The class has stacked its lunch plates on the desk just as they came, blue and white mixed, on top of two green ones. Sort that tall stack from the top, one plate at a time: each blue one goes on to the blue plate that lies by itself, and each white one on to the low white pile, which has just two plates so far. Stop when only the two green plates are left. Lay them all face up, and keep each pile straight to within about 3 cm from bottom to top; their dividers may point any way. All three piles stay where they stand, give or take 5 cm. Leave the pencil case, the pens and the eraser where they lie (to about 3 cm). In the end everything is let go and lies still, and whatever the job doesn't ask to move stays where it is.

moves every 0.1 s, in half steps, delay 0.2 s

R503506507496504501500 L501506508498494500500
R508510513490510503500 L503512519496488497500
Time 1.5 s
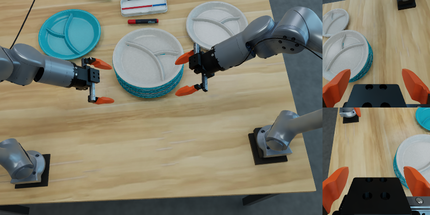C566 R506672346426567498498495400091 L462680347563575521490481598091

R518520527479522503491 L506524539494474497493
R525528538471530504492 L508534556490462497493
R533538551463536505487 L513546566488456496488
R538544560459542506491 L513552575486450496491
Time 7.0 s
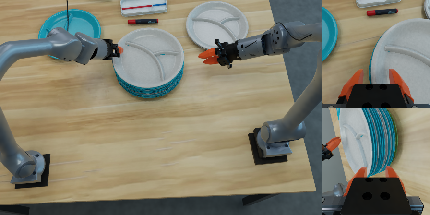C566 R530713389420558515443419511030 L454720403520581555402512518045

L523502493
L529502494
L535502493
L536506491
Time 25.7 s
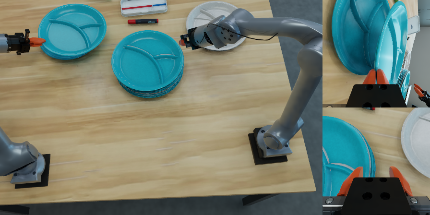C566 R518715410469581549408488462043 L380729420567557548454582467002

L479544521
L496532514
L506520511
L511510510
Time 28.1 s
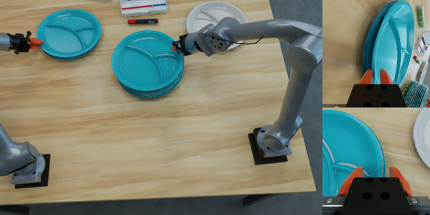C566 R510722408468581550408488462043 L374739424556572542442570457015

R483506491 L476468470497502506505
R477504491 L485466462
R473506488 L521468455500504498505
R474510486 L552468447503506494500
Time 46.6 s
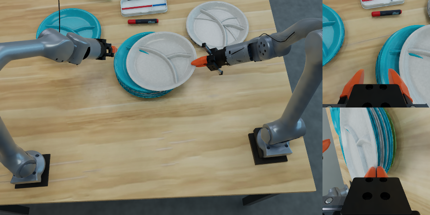C566 R523723390420559515442419511002 L449718403521581555402513518042

R535464523503504507498
R551462538503508507498
R572468561504512503498
R586474575502514500498
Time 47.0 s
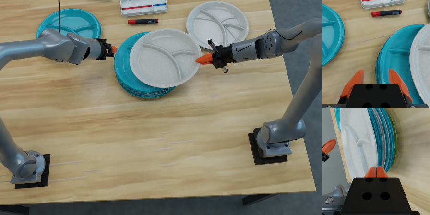C566 R529717392418555516446417512002 L449718403521581555402513518042

R594482588502518500498
R598488591502518500498
R597502587500516500498
R597514587500518500498
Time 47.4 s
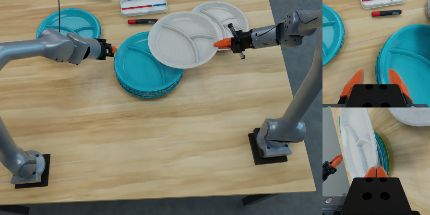C566 R547713408421556525447417517002 L449718403521581555402513518042

R591532580500516500498
R588546575500514500498
R583558571500514502498
R577562568500514500498
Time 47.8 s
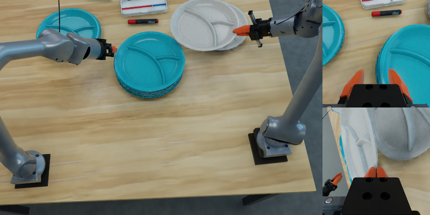C566 R566720424424556533449417522002 L449718403521581555402513518042

R557560553500510500498
R539554538500506500498
R517544523
R500534516
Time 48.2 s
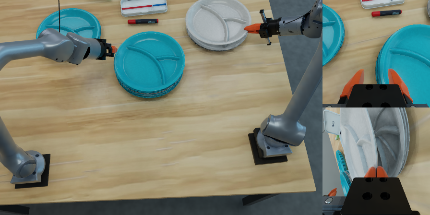C566 R577732435426556538450417526002 L449718403521581555402513518042

R491522509
R487512506
R491504507
R493500505
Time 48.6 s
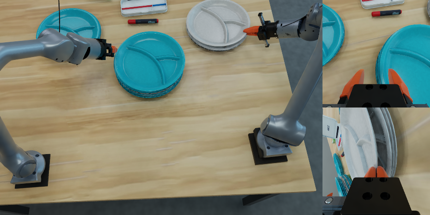C566 R577738437427556538451417527002 L449718403521581555402513518042

R497498504
hold
hold
hold
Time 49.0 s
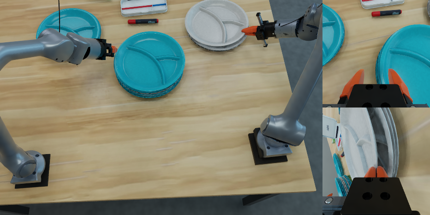C566 R576738438427556538451417527002 L449718403521581555402513518042

hold
R500498500501500496514 L497498493497500493500
R500498500499500494506 L494498487494498487500
R502494498494500487505 L484496473485494476500
R505494497491500480500 L479496463479492465500
R511486495491498477508 L470494455476486456494
R518482490490498474506 L467494449473484450494
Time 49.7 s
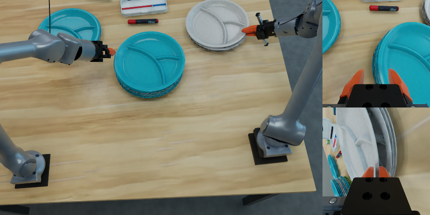C566 R577738437432564536443423530010 L447718397534581548406532513042

R528474488493500481507 L463492446471486447494
R535468483494500487500 L461492448471486447500
R527468478500498488506 L466498455473486452495
R510466475508494489500 L472504459476486456500
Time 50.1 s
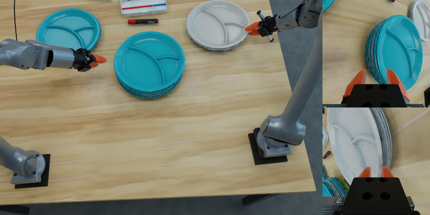C566 R582733434442575530433434535019 L441716385561571535426567494035

R466470467512486486506 L484512471482490469500
R432474466517482480505 L492520483486492482500
R393478460524476475506 L501518492493496491500
R373480457526470471500 L504516499
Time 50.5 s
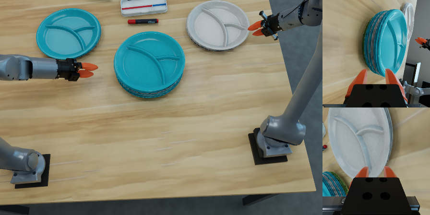C566 R577727428448579533424440523027 L438717379575559532445581479031

R361478454526468471506 L506508501
R361478456526468471500 L504504499
R359480453526468471506
R359480453526468471500
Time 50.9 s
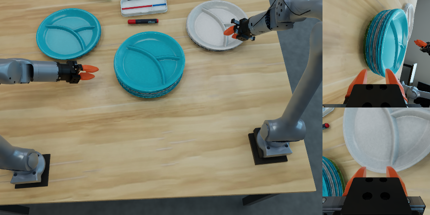C566 R552724421458582539410456497034 L439719379575558532446581478031

R363482454526468473506
R367484456524468475500
R392496464519474481500
R415510470514482484500
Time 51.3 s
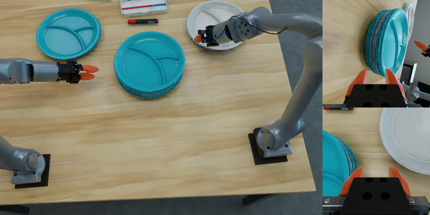C566 R525720414467582547407478471042 L439719379575558532446581478031

R450520481507490491500
R471526488503494496500
R495524495
R499518496
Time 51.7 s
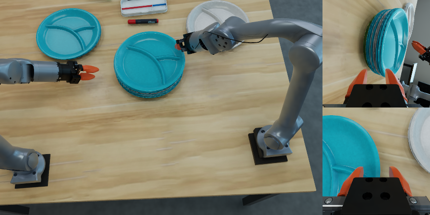C566 R513723410468580550409487462042 L439719379575558531446581478031

R498516498
R497520495
R493514495
R491508495
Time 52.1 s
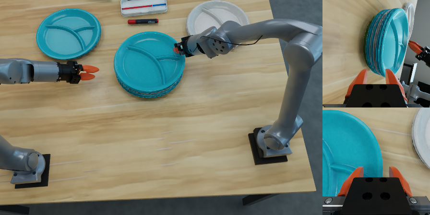C566 R512726409468580550409487462042 L439719379575558531446581478031

R485504494
R481502491
R475502488
R473502488
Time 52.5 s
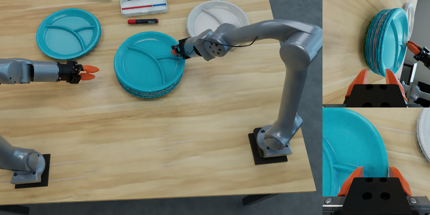C566 R509727408468581550408487462042 L439719379575558531446581478031

R473506488
R473508488
R474510486
R476510486
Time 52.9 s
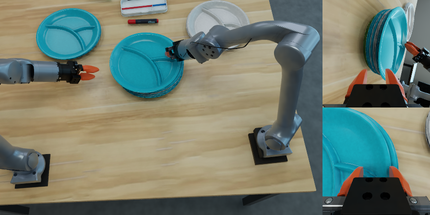C566 R504727406468581550408487462042 L439719379575558531446581478031

R477508489
R479506491
R483504491
R487502492
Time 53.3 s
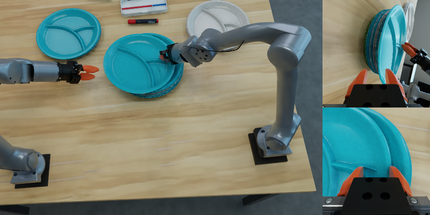C566 R499728403468581550408487462042 L439719379575558531446581478031

R496488497
R506476503
R521464511
R536464517
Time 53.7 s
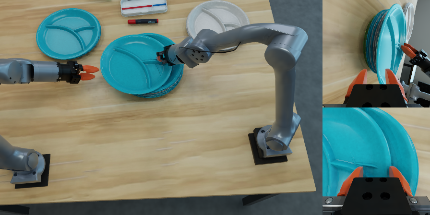C566 R498726403468581549408488462042 L439719379575558531446581478031

R561472527
R580482534
R578490534
R566494530
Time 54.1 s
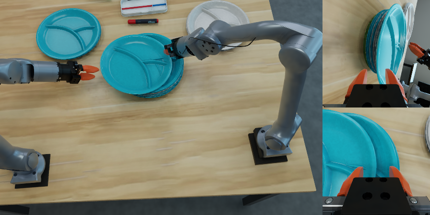C566 R508721407468581549409488461042 L439719379575558531446581478031

R538498518
R515498506
hold
hold
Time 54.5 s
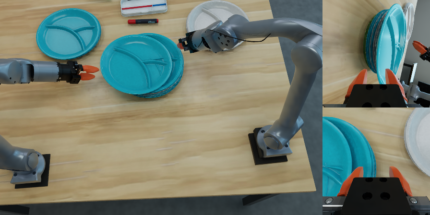C566 R516720411468581550408487462042 L439719379575558531446581478031

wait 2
L511506506
L523512511
L527520508498502502493
L527524508498500500493
L523520509498500500484
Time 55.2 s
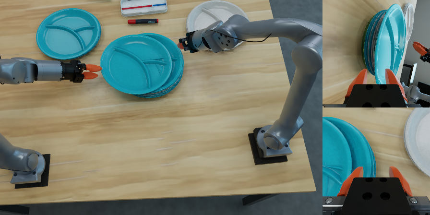C566 R516720410468581550408488462042 L442721381575558531446581478029

L518518503498500502487
L510508503500500500481
L504506499498500500487
hold
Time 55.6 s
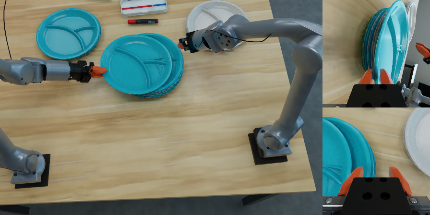C566 R516720410468581550408488462042 L446724382575558531446581478003

hold
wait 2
L498496500
L498492500500500500498
L490480499502500498498
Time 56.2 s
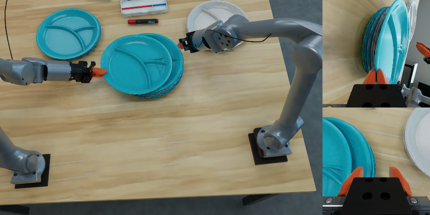C566 R517720410468581550408488462042 L446724382575558531446581477002

L484470500505500495498
L466468513505498495498
L446470523505496497498
L423476543505490497498
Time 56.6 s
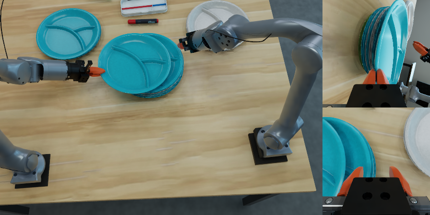C566 R517720410468581550408488462042 L443721382577557531448582478002

L407486557502488498498
L395494566500488500498
L393496569500486500498
L391498571500486500498
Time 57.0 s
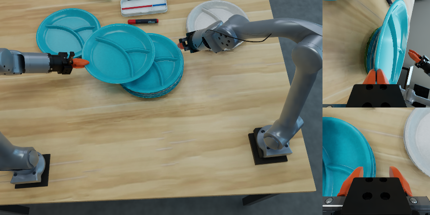C566 R517720410468581550408488462042 L426718391575555535450583477002

L391500569500488500498
L391510569500486500498
L394518565500486500498
L398528562500488500498
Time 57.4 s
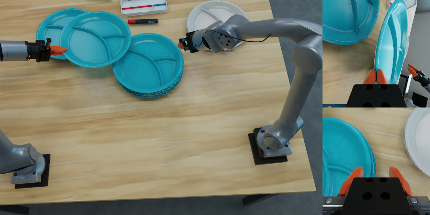C566 R517720410468581550408488462042 L404718405572556542451583472002

L398536562500488500498
L405542557500490498498
L411544554500490498498
L433546541500492500498
